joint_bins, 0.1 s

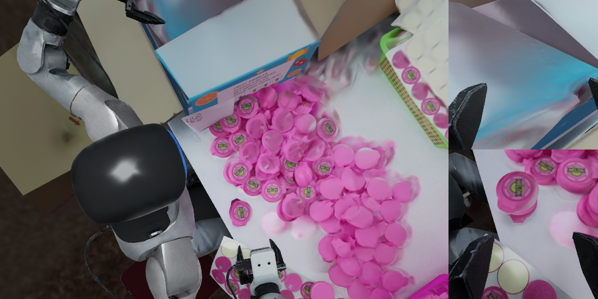R joints 27 -55 -21 -28 22 10 76, 144 -182 85, 16 72 -67, 97 -23 -1, 64. L joints 58 70 91 -2 -46 43 -82, 162 358 238, 70 -37 -61, -45 -89 3, 82. Camera 109 -87 938, 7 16 -99, 92 -40 0

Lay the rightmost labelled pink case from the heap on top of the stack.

done
